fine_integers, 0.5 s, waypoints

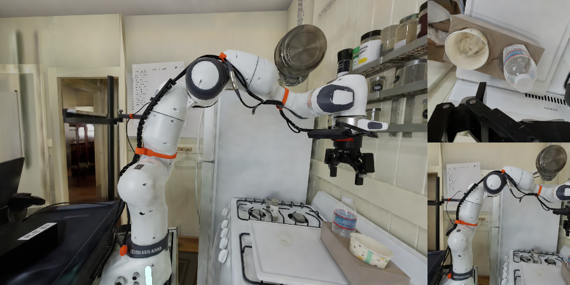R 645 -102 329, 4 -3 -100, 12 99 -3, 87. Camera 88 -507 482, 22 97 -8, 98 -21 5
64478,-10195,32887,1785,30903,-491,8674

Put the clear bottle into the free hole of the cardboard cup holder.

64651,-9664,33198,1651,30950,-345,8637
